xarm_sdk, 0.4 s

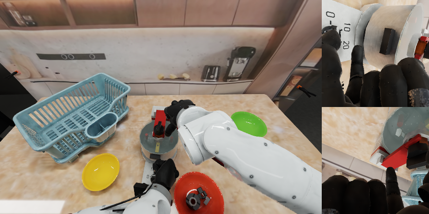R 469 -48 209, 3 29 -96, -100 8 -1, 62, tips -24 -116 192, -19 -184 191, -10 -141 106, 3 -138 95, 18 -131 88. L 347 12 72, 20 35 -92, 87 -50 0, 28, tips -6 135 182, -3 174 179, -14 141 92, 4 140 85, 17 139 82. Camera 170 -9 615, 70 1 -71, 1 -100 0
right.set_servo_cartesian([469.2, -48.0, 208.9, -179.3, 16.8, -94.4])
right.set_gripper_position(562)
right.move_thumb(-24.3, -116.1, 191.6)
right.move_index(-18.8, -184.4, 191.0)
right.move_middle(-9.5, -140.5, 106.0)
right.move_ring(3.0, -137.5, 94.9)
right.move_little(18.4, -130.7, 87.8)
left.set_servo_cartesian([346.8, 12.0, 72.3, -179.9, -23.7, 60.0])
left.set_gripper_position(254)
left.move_thumb(-6.2, 134.7, 182.0)
left.move_index(-3.4, 173.6, 179.0)
left.move_middle(-14.4, 140.5, 92.0)
left.move_ring(3.7, 140.1, 85.0)
left.move_little(17.2, 139.1, 81.6)

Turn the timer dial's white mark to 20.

right.set_servo_cartesian([459.7, -91.4, 192.7, -176.4, 19.7, -82.6])
right.set_gripper_position(585)
right.move_thumb(-24.1, -116.3, 191.5)
right.move_index(-18.7, -184.2, 191.0)
right.move_little(18.3, -130.8, 87.6)
left.set_servo_cartesian([346.8, 11.9, 72.4, -179.9, -23.7, 60.0])
left.set_gripper_position(260)
left.move_middle(-14.5, 140.6, 91.9)
